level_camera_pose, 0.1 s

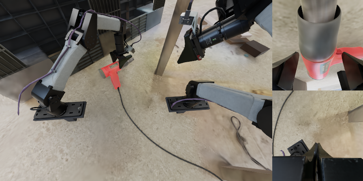R 197 276 328, -62 74 26, 47 8 88, 0. L -115 517 547, 3 98 -18, 62 -16 -77, 87. Camera 572, 4 85 53, 100 -4 0
R549569332438574526547508588000 L471629387503598482562484423087

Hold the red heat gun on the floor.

L471633387501599484563487423087
